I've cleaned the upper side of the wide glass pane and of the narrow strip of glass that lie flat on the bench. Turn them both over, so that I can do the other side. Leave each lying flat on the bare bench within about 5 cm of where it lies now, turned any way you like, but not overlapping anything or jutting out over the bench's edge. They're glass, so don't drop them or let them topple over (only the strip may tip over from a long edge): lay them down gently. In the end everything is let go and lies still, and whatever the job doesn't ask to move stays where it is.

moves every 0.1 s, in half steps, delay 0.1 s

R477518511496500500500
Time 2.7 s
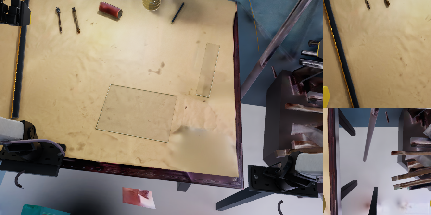C564 R619628355507588546599500486094 L399628380509588547599497488094

R457536521490502502500
R442550528488506503500
R461538521490510502500
R464538520490514502500
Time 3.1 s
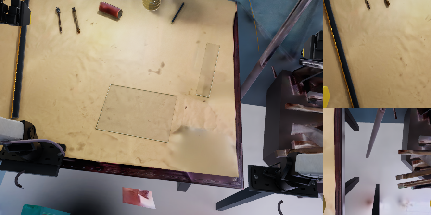C564 R611633358504591542599500490094 L399628380509588547599497488094

R459540525490514502500
R446550530488512503500
R463540522490512502500
R461540521490514502500
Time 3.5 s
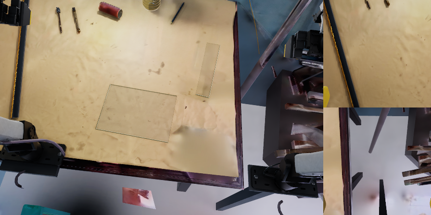C564 R603640362503593536599501488094 L399628380509588547599497488094

R455540525491514500500
R443550531488512501500
R461542521488512501500
R461540521491512500500
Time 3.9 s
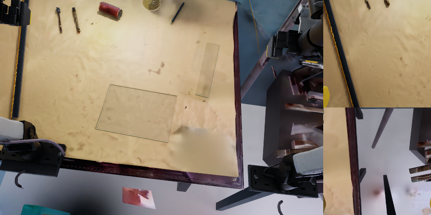C564 R594647366503595530599501486094 L399628380509588547599497488094

R455540525491512500500
R441550531488510501500
R459538525491510500500
R458532529495510502500
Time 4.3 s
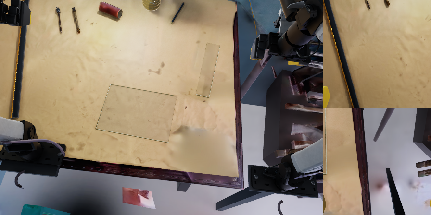C564 R586655369504597522599500484094 L399628380509588547599497488094

R451526534496510503500
R438534541495510502500
R452522535497510501500
R452520535498510504500
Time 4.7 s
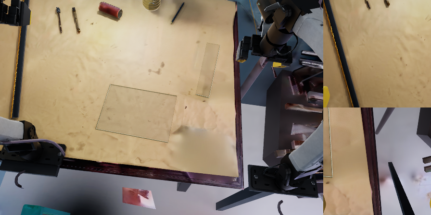C564 R578663373504599515598499482094 L399628380509588547599497488094

R445520540500510504500
R433532543496508505500
R447526532496506505500
R445526531496508505500
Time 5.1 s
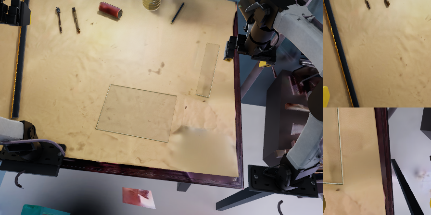C564 R571670377504599510598498480094 L399628380509588547599497488094

R441524536497508507500
R431530538495508506500
R446528525493506505500
R452524521493506505500
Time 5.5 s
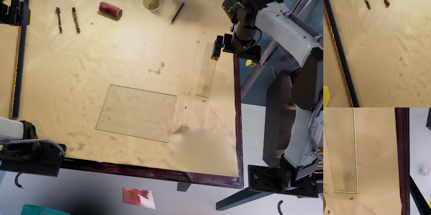C564 R562676383503600506598498479094 L399628380509588547599497488094

R457514521496506505500
R457514521497506505500
R460514519497506505500
R467512513496506503500
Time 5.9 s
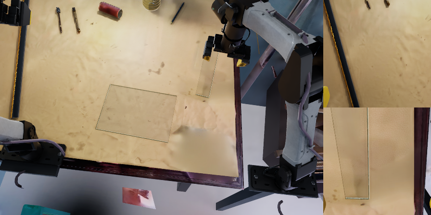C564 R557680386502600502597498477094 L399628380509588547599497488094

R472508513498504504500
R474506512
R475504510498504504500
R474504512
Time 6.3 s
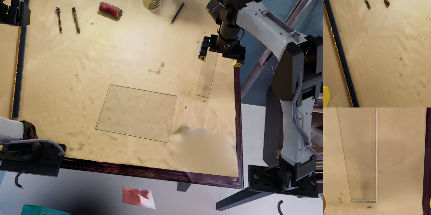C564 R554682387502600500597498476094 L399628380509588547599497488094

R474506512
R479504508
R484500506
R487498505
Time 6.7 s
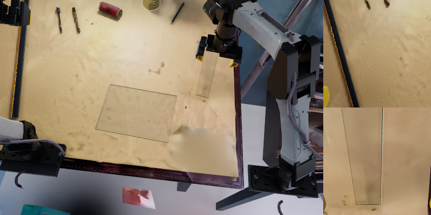C564 R552684388502600500597498476094 L399628380509588547599497488094

R487496505
R489498504
R489498504
R489498504
R489498504
R489498504
R489498504
R488498503
R489498504
R489498504
R489498504
R489498504
R489498504
R489498504
R489498504
R489498504
R490498502
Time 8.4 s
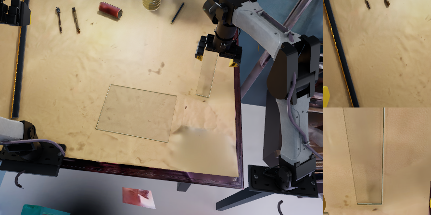C564 R552683388502600500597498475094 L399628380509588547599497488094

R490498502
R490498502
R492498503
R492498503
R492498503
R492498503
R494522522497500501500
R495544538
R498564546
R502566547
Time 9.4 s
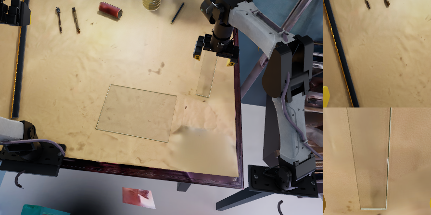C564 R550688391502600498597498475094 L399628380509588547599497488094

R504554546500500500500
R504542542
R503524530
R503522521
